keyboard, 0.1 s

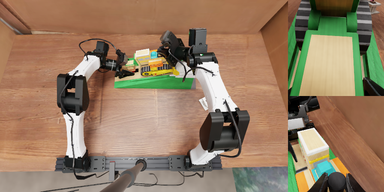R 73 616 426, -70 51 50, 50 -16 85, 17. L -62 776 421, 94 33 -4, -2 -7 -100, 56. Camera 850, 0 95 33, 100 0 0

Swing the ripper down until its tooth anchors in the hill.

R> x17 L> a5 r1 w2 i1
